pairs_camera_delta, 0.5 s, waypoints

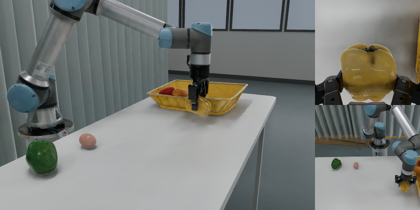R 159 6 1187, 0 96 27, 51 -23 83, 69. Camera 393, 0 -96 -27

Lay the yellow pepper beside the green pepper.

position x=-100 y=+44 z=-156 rotation rx=+0.0 ry=+9.6 rz=+2.3 grip=-40
